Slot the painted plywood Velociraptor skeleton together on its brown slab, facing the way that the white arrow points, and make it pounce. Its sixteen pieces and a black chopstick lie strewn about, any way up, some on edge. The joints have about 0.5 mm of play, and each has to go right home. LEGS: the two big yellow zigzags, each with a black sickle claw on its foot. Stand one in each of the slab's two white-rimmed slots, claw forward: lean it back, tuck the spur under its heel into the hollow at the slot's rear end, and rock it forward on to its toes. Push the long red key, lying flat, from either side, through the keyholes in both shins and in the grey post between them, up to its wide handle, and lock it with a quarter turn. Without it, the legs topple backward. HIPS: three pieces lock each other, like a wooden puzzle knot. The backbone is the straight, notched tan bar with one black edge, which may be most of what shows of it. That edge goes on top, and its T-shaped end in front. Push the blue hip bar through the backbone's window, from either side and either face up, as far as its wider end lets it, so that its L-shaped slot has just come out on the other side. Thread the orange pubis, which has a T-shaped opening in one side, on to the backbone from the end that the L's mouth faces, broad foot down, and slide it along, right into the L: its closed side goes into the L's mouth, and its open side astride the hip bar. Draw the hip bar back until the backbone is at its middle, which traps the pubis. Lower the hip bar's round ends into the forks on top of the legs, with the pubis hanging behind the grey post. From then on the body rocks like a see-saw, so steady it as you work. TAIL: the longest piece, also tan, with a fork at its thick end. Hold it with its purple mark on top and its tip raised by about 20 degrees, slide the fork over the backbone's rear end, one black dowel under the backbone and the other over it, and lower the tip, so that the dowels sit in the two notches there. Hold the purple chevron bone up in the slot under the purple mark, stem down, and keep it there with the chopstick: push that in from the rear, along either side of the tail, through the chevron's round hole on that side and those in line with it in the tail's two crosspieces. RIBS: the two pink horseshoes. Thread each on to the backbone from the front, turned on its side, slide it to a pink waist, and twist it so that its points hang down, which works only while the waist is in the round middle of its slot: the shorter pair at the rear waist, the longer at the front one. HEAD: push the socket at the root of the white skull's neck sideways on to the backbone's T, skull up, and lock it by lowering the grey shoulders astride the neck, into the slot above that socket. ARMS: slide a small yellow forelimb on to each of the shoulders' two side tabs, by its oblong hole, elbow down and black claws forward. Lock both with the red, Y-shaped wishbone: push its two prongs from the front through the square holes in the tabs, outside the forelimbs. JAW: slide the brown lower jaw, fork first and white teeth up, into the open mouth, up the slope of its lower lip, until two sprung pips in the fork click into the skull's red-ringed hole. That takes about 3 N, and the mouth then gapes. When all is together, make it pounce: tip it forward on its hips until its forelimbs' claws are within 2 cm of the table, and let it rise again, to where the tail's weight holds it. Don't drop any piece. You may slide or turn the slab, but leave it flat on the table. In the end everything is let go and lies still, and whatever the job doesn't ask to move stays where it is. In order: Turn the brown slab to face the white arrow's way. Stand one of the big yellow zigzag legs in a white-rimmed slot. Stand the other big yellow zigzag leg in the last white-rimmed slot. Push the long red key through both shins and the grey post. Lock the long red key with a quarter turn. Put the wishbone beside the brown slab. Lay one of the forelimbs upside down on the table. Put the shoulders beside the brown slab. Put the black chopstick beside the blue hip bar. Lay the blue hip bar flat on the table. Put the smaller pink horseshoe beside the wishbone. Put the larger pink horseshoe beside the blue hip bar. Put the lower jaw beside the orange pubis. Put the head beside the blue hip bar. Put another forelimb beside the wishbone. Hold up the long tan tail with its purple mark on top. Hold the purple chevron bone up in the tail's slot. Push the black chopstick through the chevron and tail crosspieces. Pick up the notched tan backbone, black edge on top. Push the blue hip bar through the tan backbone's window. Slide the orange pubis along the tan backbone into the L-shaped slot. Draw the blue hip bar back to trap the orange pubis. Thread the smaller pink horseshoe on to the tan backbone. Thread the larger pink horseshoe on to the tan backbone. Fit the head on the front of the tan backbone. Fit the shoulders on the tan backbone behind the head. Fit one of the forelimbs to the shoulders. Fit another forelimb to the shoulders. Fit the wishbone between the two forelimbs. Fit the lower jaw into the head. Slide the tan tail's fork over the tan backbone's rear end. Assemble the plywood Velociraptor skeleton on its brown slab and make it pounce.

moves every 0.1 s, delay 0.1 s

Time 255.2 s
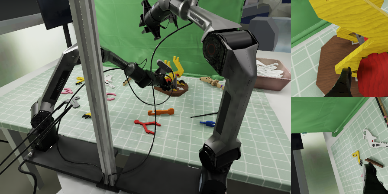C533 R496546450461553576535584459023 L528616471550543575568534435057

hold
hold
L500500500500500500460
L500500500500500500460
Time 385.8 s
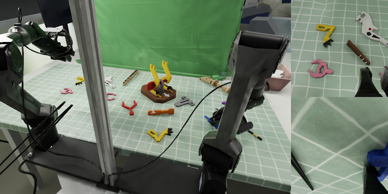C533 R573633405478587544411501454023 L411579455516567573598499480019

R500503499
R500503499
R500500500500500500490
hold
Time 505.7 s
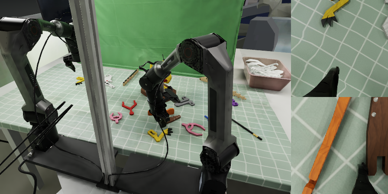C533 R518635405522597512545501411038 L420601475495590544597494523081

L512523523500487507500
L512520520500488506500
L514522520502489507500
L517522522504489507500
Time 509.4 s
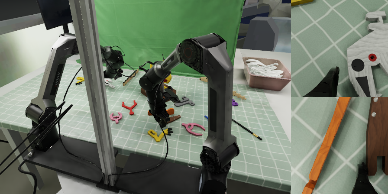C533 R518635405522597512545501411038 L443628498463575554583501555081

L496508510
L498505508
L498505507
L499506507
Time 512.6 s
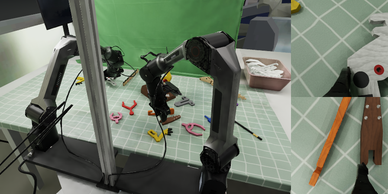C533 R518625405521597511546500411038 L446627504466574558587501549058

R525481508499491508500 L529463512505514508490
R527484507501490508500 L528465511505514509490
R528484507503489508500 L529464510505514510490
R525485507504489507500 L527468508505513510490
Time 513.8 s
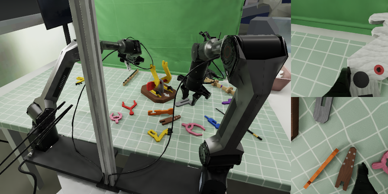C533 R546608410497597525568520430038 L477603511483557580597524503058

R529480503514490497500 L528461498507511511490
R530479502514490495500 L529459496508511511490
R530478500515491494500 L528458494508511511490
R530478499515492493500 L526459493508510511490
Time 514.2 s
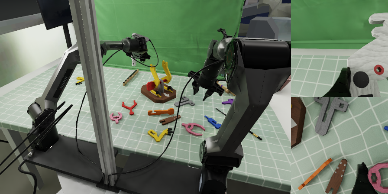C533 R557602410497593537575526440038 L488594511489550586593535492058

R529478498514492491500 L527458490508510511490
R530478498514493489500 L527457488509510511490
R530477497514493488500 L527458487509510511490
R529478495513494487500 L528459484508510511490
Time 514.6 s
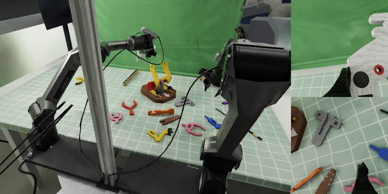C533 R567596409502587549582527449038 L498585508495543590587546483058

R527478494512495486500 L529461482508510510490
R527478493511496486500 L529462480507510510490
R519483496509497490500 L520470485506506507490
R518484495508497489500 L520475483505506506490
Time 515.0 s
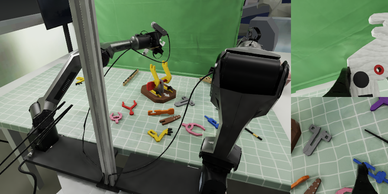C533 R576590407510581558587521456038 L509576503503536593579557476058

R519483493508498487500 L523478480504507506490
R523480491509498485500 L528477475504510506490
R518483494507499488500 L522479479503508504490
R518484493506499488500 L523484478502508503490
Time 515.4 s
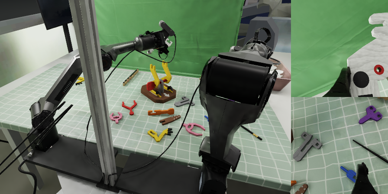C533 R582586404517575564591514460038 L517573497508534594571564471058

R519483491506499486500 L526487476501509502490
R522481489506499483500 L531490472500511502490
R516484492505500487500 L525491476500509501490
R510489496504500492500 L526494475499509500490
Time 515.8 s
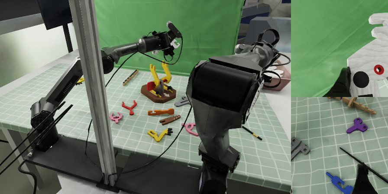C533 R587582401526570567592503461038 L525573490516534593565567464058

R504493499503500496500 L527496474498509499490
R502495501503500497500 L531499471497511499490
R502495501502500498500 L524496476498509499490
R502495501502501498500 L524498475497509498490
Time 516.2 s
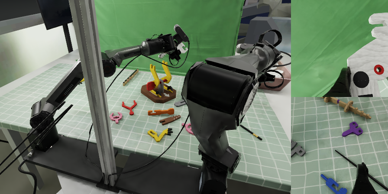C533 R589581400528568568592501462038 L534576482524538590560567456058

R502495501502501498500 L524500473496509497490
R502495501502501498500 L528503469495510497490
R501497501 L522500475497508498490
L522503474496508498490
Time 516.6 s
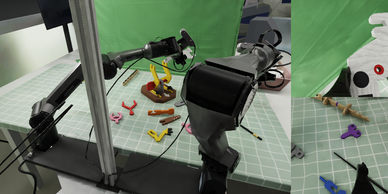C533 R589580400529566569592500461038 L541580474532542585556564447058

L522505472495509497490
L525506468494510496490
L520502474495508497490
L519502472494507496490
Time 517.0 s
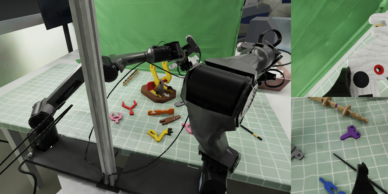C533 R589580400530566569592500461038 L548586465539547579551561439058

L520505470494508497490
L522508466493509496490
L518505472494507497490
L518507471494507497490
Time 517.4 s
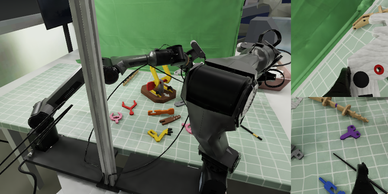C533 R589580400530566569592500461038 L554591457545552573547555431058

L518507468493507497490
L520507464492508496490
L516503470494507496490
L516505469493507497490
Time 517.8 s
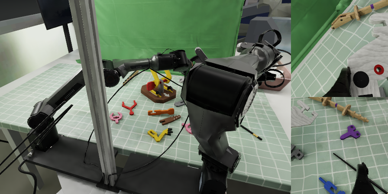C533 R589580400530566569592500461038 L559597447550557565543549424058

L516507467493507497490
L517508462491508497490
L515503469494507496490
L514503467493507497490
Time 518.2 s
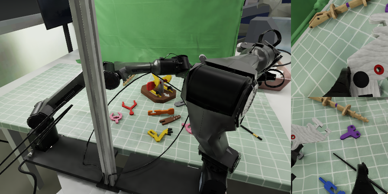C533 R589580400530566569592500461038 L563603438554562557538542418058

L514505465493507497490
L515507460491507497490
L512503467493506497490
L512504466493506497490
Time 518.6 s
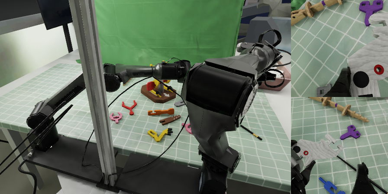C533 R589580400530566569592500461038 L566608428558566548534535413058

L512504464493506497490
L513506459491507497490
L510503466493506497490
L509503464492506497490
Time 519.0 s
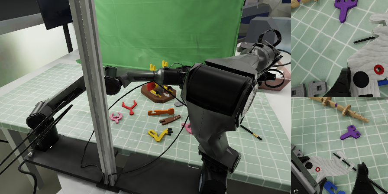C533 R589580400530566569592500461038 L569613417560569540529528408058

L509503462492506497490
L510504458491506497490
L509500465493505497490
L508502464492505497490
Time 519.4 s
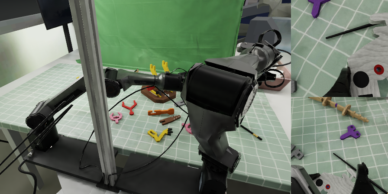C533 R589580400530566569592500461038 L571618406562572531524520405058

L507502462491505497490
L508503457490506497490
L507500464492505497490
L505500464492505497490
